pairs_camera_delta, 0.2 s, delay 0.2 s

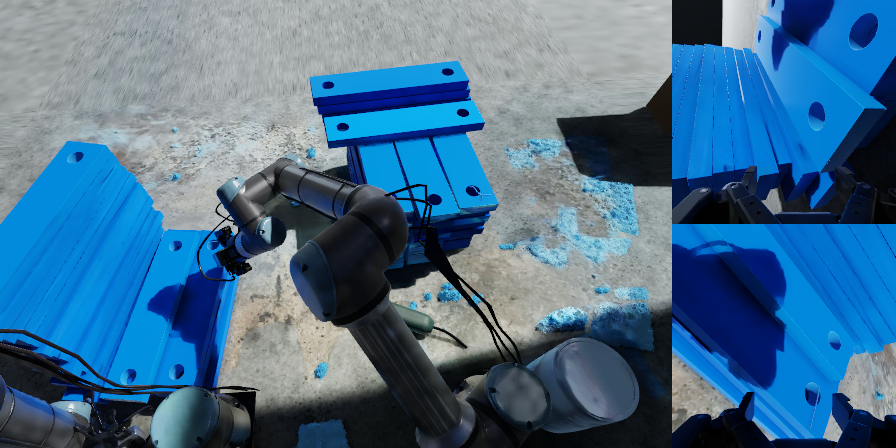R -336 94 1133, -60 23 77, -45 -89 -8, 78. L -566 429 906, -49 -40 77, 25 79 57, 78. Camera 1168, -3 -56 -83

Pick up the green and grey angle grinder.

R: position x=+3 y=+0 z=+0 rotation rx=-0.3 ry=+0.8 rz=+0.1 | L: position x=+0 y=-6 z=-9 rotation rx=-2.9 ry=+1.4 rz=-0.8 grip=-1
